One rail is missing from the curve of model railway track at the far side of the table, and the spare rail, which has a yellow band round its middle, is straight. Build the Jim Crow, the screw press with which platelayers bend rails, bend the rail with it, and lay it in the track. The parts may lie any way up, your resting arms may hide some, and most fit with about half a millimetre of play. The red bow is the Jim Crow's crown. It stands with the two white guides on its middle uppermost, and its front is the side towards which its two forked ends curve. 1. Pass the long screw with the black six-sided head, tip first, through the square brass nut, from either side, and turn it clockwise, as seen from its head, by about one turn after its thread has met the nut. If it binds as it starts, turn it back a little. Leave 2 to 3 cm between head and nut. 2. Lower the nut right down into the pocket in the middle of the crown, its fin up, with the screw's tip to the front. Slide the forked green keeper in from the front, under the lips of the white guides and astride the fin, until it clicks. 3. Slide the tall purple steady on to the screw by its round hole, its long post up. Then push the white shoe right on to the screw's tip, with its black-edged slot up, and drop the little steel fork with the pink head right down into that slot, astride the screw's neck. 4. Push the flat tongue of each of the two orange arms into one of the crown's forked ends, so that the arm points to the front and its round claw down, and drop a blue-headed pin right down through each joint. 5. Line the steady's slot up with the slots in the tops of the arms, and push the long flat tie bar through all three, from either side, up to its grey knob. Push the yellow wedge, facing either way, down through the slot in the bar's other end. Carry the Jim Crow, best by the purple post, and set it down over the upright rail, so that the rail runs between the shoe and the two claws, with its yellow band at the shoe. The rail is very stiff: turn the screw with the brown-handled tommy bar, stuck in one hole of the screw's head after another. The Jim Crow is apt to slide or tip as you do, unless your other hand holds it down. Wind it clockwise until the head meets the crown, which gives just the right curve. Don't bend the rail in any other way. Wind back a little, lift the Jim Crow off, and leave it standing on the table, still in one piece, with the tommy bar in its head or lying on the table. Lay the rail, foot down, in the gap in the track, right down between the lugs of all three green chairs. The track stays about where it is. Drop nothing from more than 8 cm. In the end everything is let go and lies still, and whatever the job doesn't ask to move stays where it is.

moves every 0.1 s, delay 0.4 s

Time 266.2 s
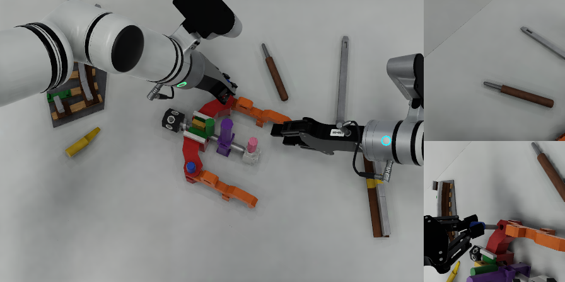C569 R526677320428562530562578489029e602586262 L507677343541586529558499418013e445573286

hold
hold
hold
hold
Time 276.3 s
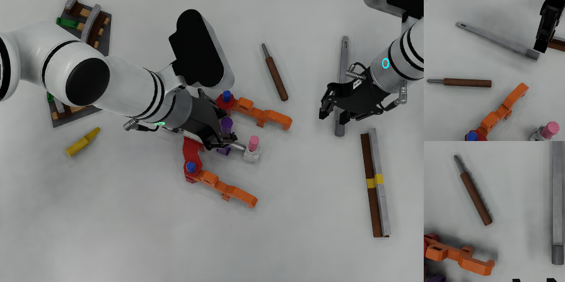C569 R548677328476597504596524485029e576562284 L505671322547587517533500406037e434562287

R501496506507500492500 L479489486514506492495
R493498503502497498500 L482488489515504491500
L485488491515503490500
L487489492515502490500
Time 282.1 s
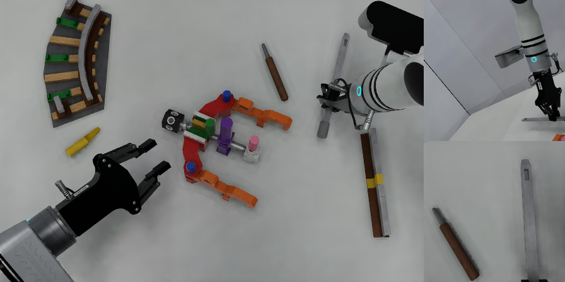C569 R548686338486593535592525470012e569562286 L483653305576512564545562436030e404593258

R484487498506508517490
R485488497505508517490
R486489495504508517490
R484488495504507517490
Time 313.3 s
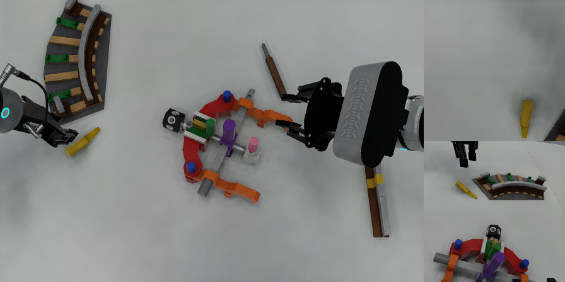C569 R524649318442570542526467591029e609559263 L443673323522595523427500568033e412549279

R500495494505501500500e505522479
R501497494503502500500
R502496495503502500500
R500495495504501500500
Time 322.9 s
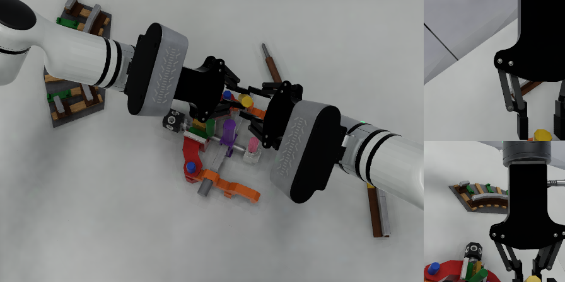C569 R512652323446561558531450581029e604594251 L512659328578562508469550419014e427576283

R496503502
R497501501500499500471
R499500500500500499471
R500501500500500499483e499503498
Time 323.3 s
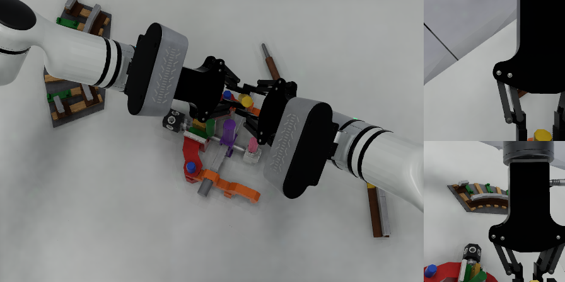C569 R510654325446561558530449581029e602597251 L512659328578562508469550419014e427576283

R500501500500500500486
R500501500500500501486
R501501500500500500486
hold
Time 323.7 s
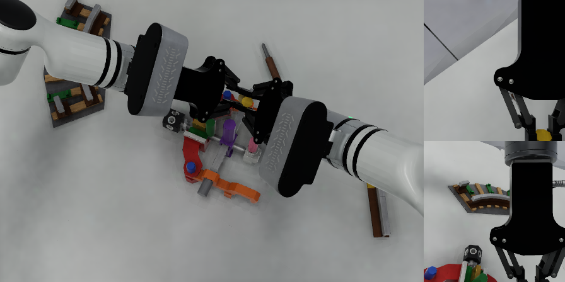C569 R509654325446561558530449581015e602597252 L512659328578562508469550419014e427576283

hold
hold
hold
L501500500500501500523
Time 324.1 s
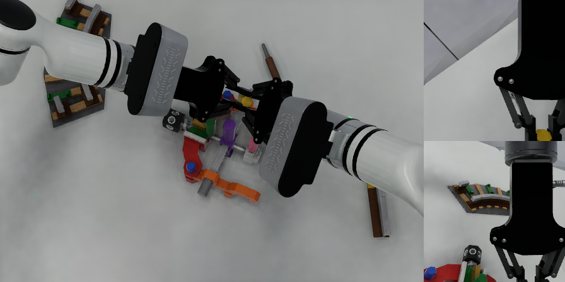C569 R509654325446560558530449581015e601598251 L512659328578562508469550419014e427576283

L501500500500500500523
L501500500500500500518
hold
hold
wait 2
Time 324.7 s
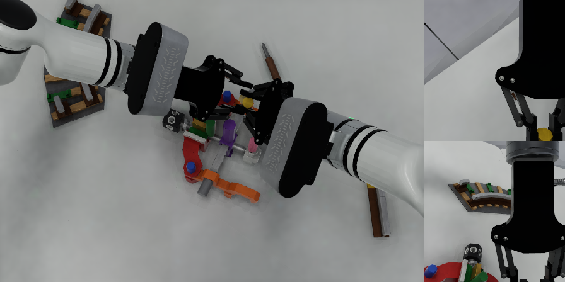C569 R510654325446561558530449581015e601598251 L512659328578562508469550419033e427577283

L496497500
L492494499
R501503506494501500490 L481486499
R503507512489502500490 L472481499
R503506515490502500490 L471481502
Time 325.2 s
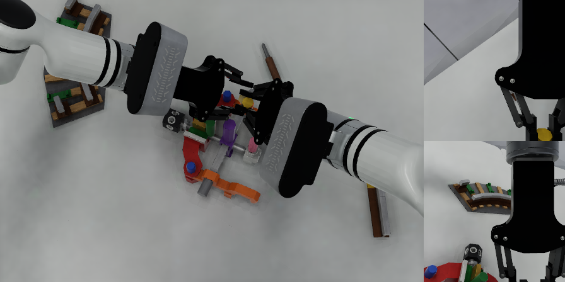C569 R510654325446561558530449581015e601597252 L512659328578562508469550419035e427576283

R503508516487502500490 L482494500495494499500
R504510519484503500490 L492505497490489497500
R504506524484505499490 L496511494488487496500
R503507523484505499490 L496512494487487496500
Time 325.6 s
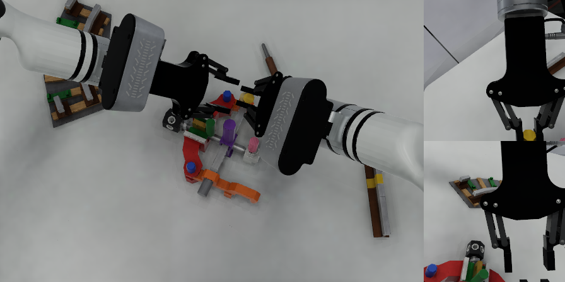C569 R510657328447566553532458585014e600592259 L505653327579561507469550419035e421572282

R501509521483505499490 L496511495487487496500
R500512517482505499490 L497511494487488496500
R496515511485504500490 L497511493487488496500
R494519505488503500490 L497512493487488496500
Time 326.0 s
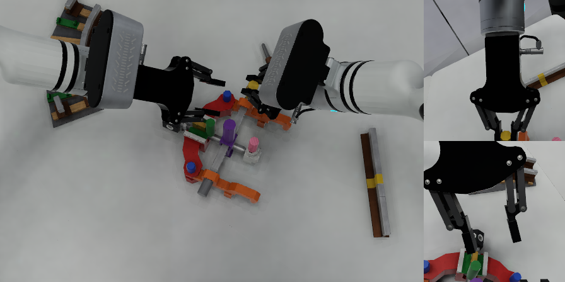C569 R513662334450576541535475590014e596581271 L502654326580560510481541411035e416572280

R494513499493501500490 L497512493487488495500
R493503497 L497512493487488495500
R496499498 L497512493486488495500
L498511493486488495500
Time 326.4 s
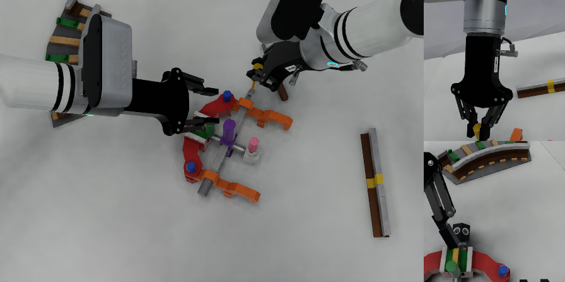C569 R516666343454585526541494591014e582580279 L501657324581557514500524403035e413575277

L498511493487489495500
L497511493487489495500
L497511494486489494500
L497511494486489494500
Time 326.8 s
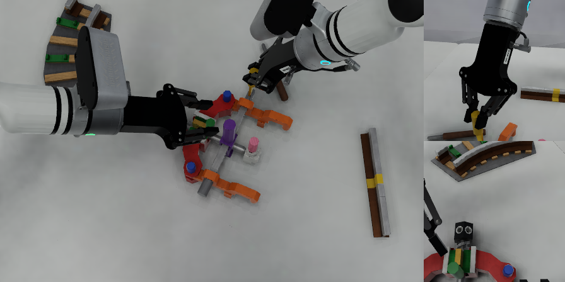C569 R514670343455586522542500591014e576581280 L500662321582554518521501402035e411580274

L498511493487489494500
L498512493487489494500
L497512494486489494500
L497511494486489493500
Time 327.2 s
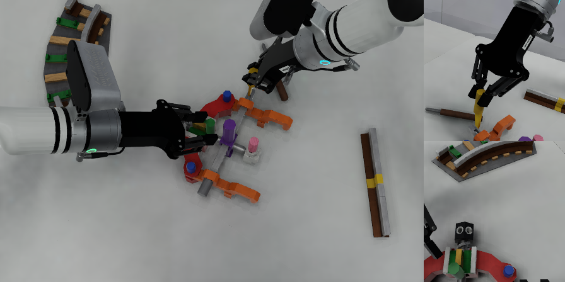C569 R514670343455586521542500591014e576581281 L499666319583551521536480409035e410585271

L498510493487490494500
L499509494489492495500
L499508495492494496500
L499505496496497498500
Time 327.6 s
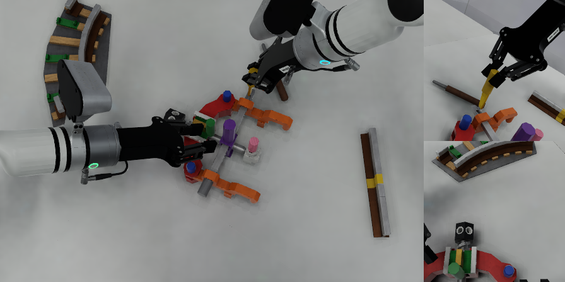C569 R514670343454586521542500591014e576581281 L498670317584548525545462419035e410589268

L499504497495497498500
L498505497493495496500
L498507496492494496500
L499506496493495497500
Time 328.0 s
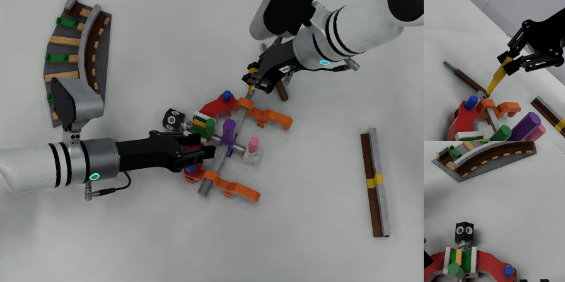C569 R514670343454586521542500591014e576581281 L498674315585546528551446433035e410593265

L500503497497498498500
L499502498
hold
hold
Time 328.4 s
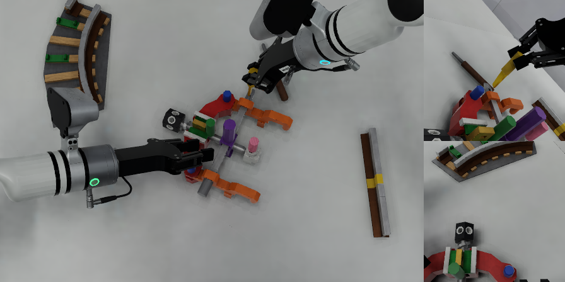C569 R514670343454586521542500591015e576581281 L497675314585544529552438442035e410595263

hold
hold
hold
hold
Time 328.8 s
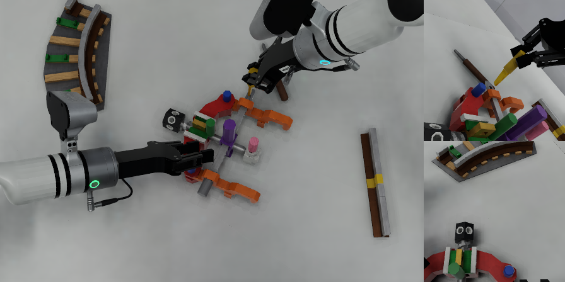C569 R514670343454586521542500591015e576581281 L497676314585543529552436443035e411596263

hold
R500503499500501500490
R500506499500502499490
R500507499
R500506498
R500505499
R501506499
R501507499
R501508499
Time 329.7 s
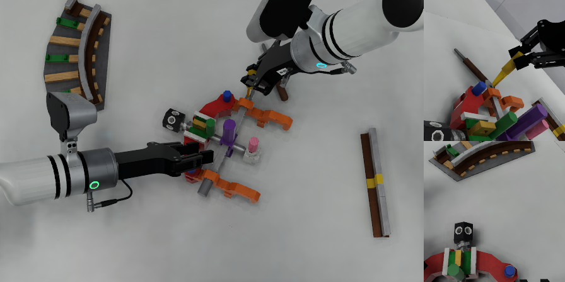C569 R514671343455587522544500590015e575582280 L497676314585543529552436443035e411596263

R501506499
R503506498
R504505497
R504505497
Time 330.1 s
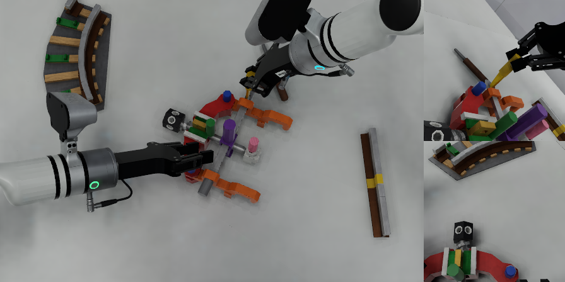C569 R513672343455586522544500590015e575582280 L497676314585543529552436443035e411596263

R504505498
R504505498
R504505497
R504505497
R504505497
R505505497
R505505498
R504505498
R504505497
R503501498
R502497499
R501494500500499500490
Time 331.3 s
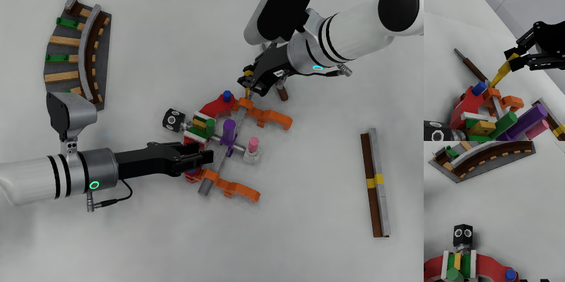C569 R512672343454586523544500590015e574583280 L497676314585543529552436443035e411596263

R499490503
R499494502
R499498501
hold
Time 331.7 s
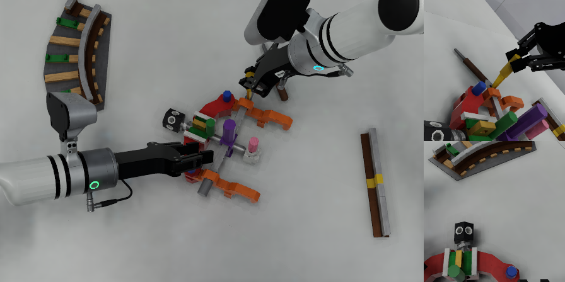C569 R513672343455587522544500590015e575582280 L497676314585543529552436443035e411596263

hold
hold
hold
R502502498502500503490
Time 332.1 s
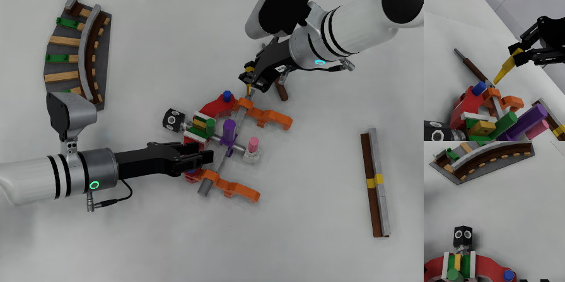C569 R513670344455586522544500590015e575581281 L497676314585543529552436443035e411596263

R503504497503500506490
R507506497501500504490
R505505499
R501503500
R500505499
R500506499
R500506499
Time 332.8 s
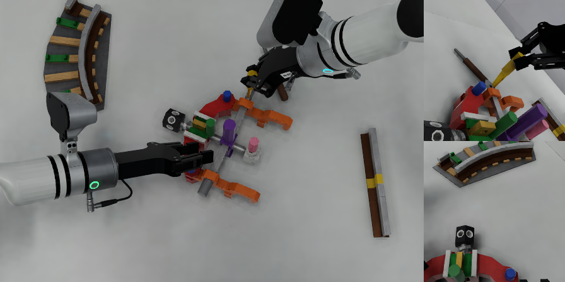C569 R514671343450583524543500590015e579584278 L497676314585543529552436443035e411596263

R500506499
R501504500
R501502500
hold
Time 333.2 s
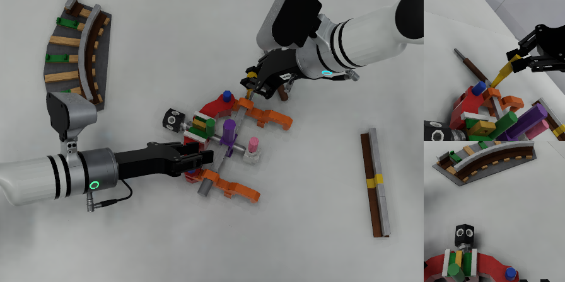C569 R513672343450583524543500590015e578585278 L497676314585543529552436443035e411596263

hold
hold
R500505499
R500508499
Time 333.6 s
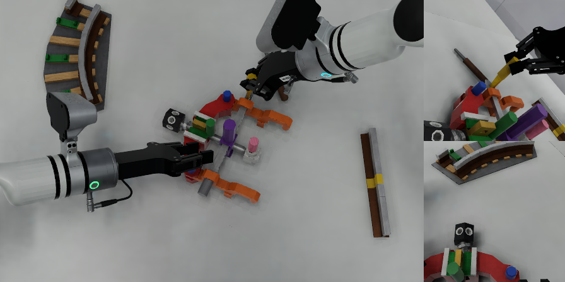C569 R513674343450583524543500590015e577586278 L497676314585543529552436443035e411596263

R500506499
R499505500
R500506500
R499506499
R499506500
R500507500
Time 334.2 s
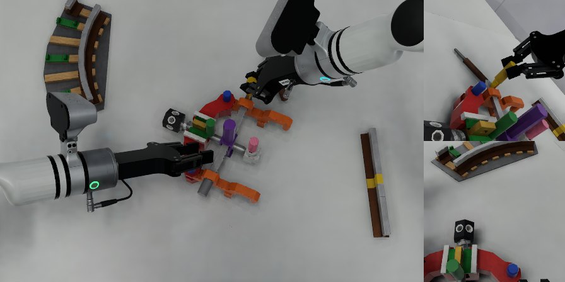C569 R514676342450583524543500590015e576587277 L497676314585543529552436443035e411596263

R500506500
R500503500
hold
hold
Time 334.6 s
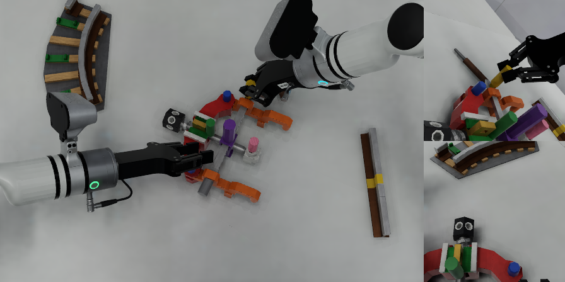C569 R513678342450583524543500590015e575589277 L497676314585543529552436443035e411596263

hold
R501501500501500500521 L496491502505504505491
R500501500501500500521 L492483504510509509491
R501500500500500500517 L487477508513512510494
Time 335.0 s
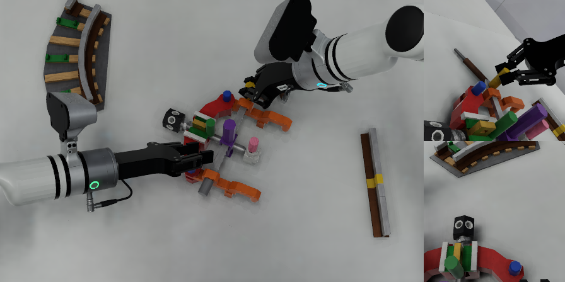C569 R513679342450583524543500590015e574589277 L497676314585543529552436443035e411596263

L486478508513512510500
L487478507512512510500
L487478507512512510500
L487477508513513509500
L488477507513513509500
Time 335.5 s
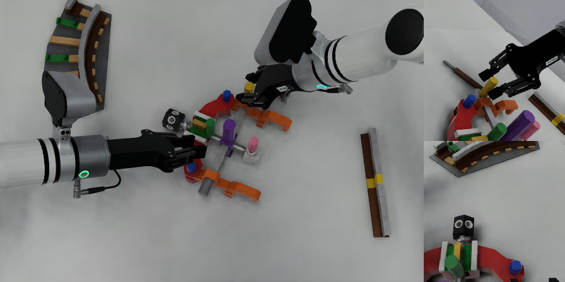C569 R513680342450583524543500590034e574590277 L494670314584549525550450429028e406587266

R502496499 L488477506512513509500
R505492497 L488477507512514508500
R510490496 L488477507512514508500
R513488496 L489477507512514508500
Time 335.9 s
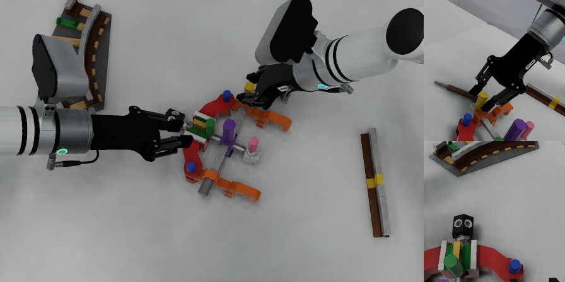C569 R514680342450583524543500590034e575589277 L490661316581556519541470414028e404575271

R513486497 L489476506511515508500
R514487496 L489477506511515507500
R515495496498508498500 L489477508511515507500
R517504496497516496500 L489477507511515507500
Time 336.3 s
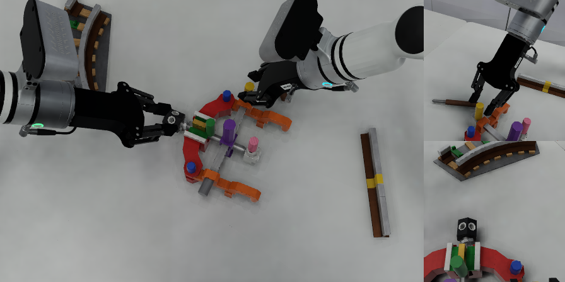C569 R514675341449582524543500590034e579588276 L485652318577563513525488404028e404563273

R517506497498517496500 L494485505507509504500
R517504499499517497500 L497494503502502501500
R517505499499517497500e507483503
R515505498499517497500e503485504
